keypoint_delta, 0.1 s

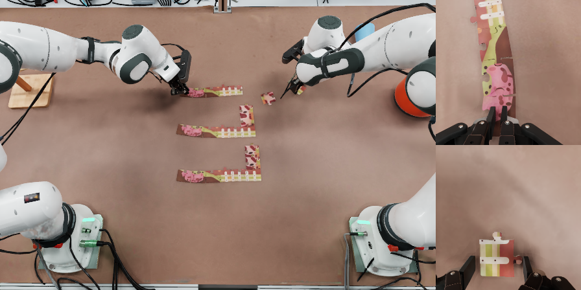R 325 1027 644, 0 100 -1, 74 0 67, 66. L -148 1022 628, 37 93 -4, -9 0 -100, 12. Camera 1038, -1 94 35, 100 2 0

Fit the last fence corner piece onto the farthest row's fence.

R499500504504501503497501497 L500504498497500496498500504
